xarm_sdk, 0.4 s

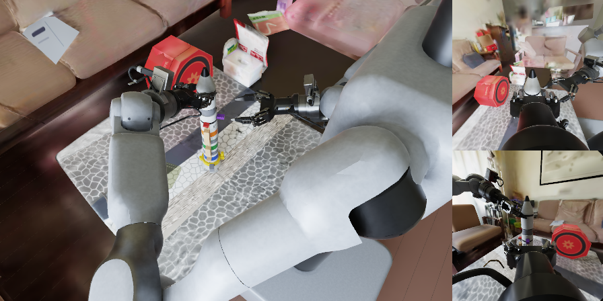R 388 -60 332, 84 47 -26, 49 -87 -1, 84. L 463 -17 399, 11 -88 -47, -99 -12 -1, 56. Camera 28 449 992, 36 -46 -82, -79 -62 0
right.set_servo_cartesian([387.5, -59.9, 332.2, -178.8, -75.1, 27.9])
right.set_gripper_position(810)
left.set_servo_cartesian([462.9, -17.2, 399.1, -178.5, -62.1, -84.8])
left.set_gripper_position(539)

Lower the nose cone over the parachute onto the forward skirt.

right.set_servo_cartesian([387.6, -60.0, 332.3, -178.8, -75.1, 27.9])
right.set_gripper_position(809)
left.set_servo_cartesian([462.7, -16.7, 396.3, -178.5, -62.1, -84.3])
left.set_gripper_position(139)
